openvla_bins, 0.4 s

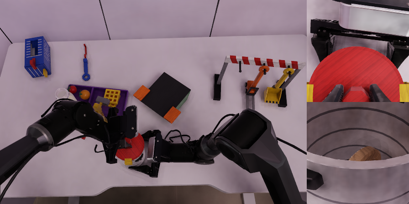R -58 164 844, -92 9 39, 9 -90 44, 85. L -73 110 736, 43 38 82, 3 90 -44, 20. Camera 850, -3 -44 -90

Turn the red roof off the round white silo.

130 128 128 127 129 128 255 127 128 129 129 128 129 0
